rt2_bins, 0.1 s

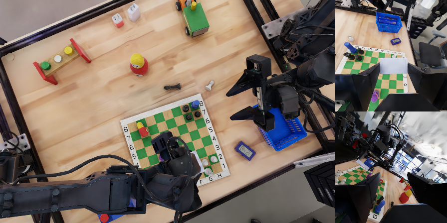R -115 -155 201, 5 100 5, 83 -7 56, 61. L -209 -11 126, -15 -67 -73, -98 3 18, 58. Camera -115 16 704, 10 -5 -99, -42 -91 0

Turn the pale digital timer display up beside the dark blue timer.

0 122 131 128 128 122 124 63 130 126 131 122 132 131 109
